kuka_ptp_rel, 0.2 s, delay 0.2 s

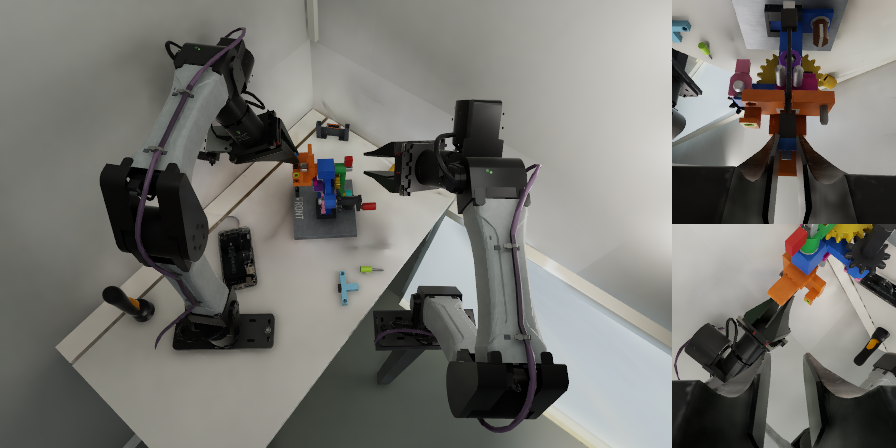R joints -2 50 60 -57 -35 90, 218 -87 280, 57 55 -61, -74 2 -68, 26. L joints -9 95 91 -83 21 -102, 288 64 209, 0 -36 -93, 100 3 -2, 13. Camera -192 -8 837, 47 -2 -88, -2 -100 1

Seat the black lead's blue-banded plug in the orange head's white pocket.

L: PTP_REL {A1 -1.11, A2 -0.10, A3 0.04, A4 0.54, A5 -0.54, A6 -1.55}
L: GRIP(0.0)
